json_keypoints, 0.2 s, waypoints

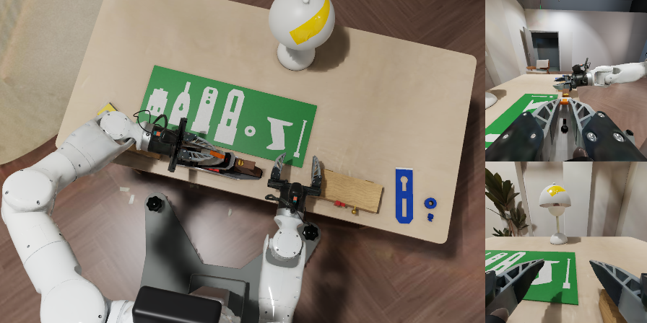R 478 -181 84, 99 2 -13, 2 -100 -2, 85. L 428 59 145, -3 -98 -18, -100 3 0, 12. Camera 163 -93 1413, 20 5 -98, 20 -98 -1
{"right": {"points": [358.8, -183.6, 99.6, 476.6, -128.5, 85.1, 478.8, -233.0, 82.6]}, "left": {"points": [431.4, 176.8, 166.5, 412.3, 59.2, 145.3, 443.9, 58.3, 145.5]}}

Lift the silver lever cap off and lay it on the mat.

{"right": {"points": [368.0, -187.3, 120.8, 484.1, -138.3, 97.1, 486.5, -228.3, 94.0]}, "left": {"points": [432.0, 182.8, 178.3, 419.0, 64.9, 157.2, 439.0, 64.4, 157.2]}}
